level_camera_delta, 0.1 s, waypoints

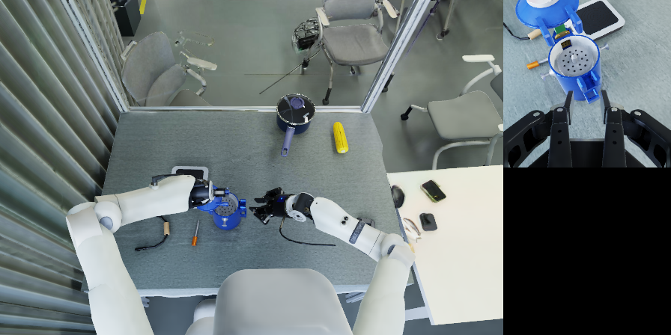R 28 1029 412, -66 69 30, 48 8 87, 35. L -135 976 431, 0 92 39, -100 1 -3, 32. Camera 1211, 1 88 48, 100 -1 0

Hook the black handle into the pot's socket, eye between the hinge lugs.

R550505493491515495501 L540511504500502502468
